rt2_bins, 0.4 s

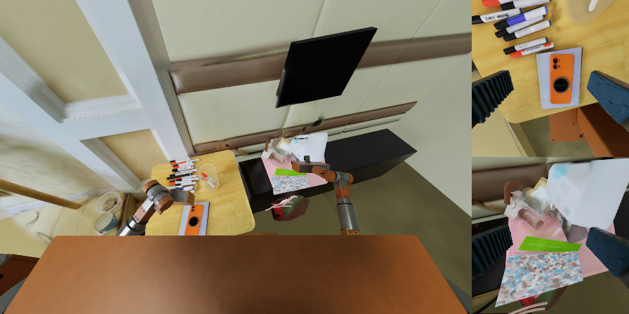R 596 -395 138, 73 -1 -68, -2 -100 -1, 88. L 340 255 165, 21 -2 -98, -5 -100 1, 87. Base. Camera 59 2 883, 62 -1 -79, 0 -100 1

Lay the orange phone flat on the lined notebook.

1 128 128 128 128 128 128 0 128 128 128 128 128 128 1 128 128 128
